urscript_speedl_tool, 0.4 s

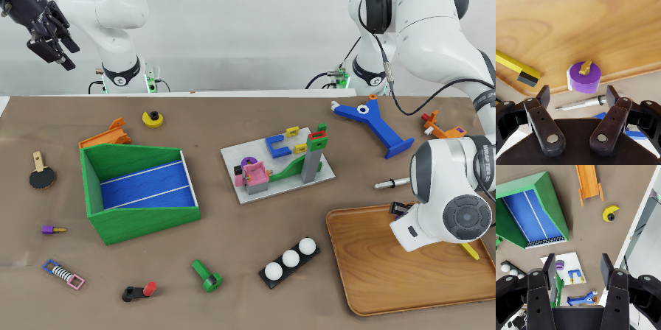R -365 556 672, 33 94 2, -9 1 100, 54. L 421 820 440, 21 86 47, -94 6 32, 75. Camera 896, 2 82 58, 100 -2 0

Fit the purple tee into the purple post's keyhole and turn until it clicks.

speedl(in_tool([0.000, 0.000, 0.000, 0.00, 0.00, 0.00]), a=5) # right
rq_move(101) # right
speedl(in_tool([-0.001, 0.000, -0.003, 0.00, 0.00, 0.00]), a=5) # left
rq_move(38) # left
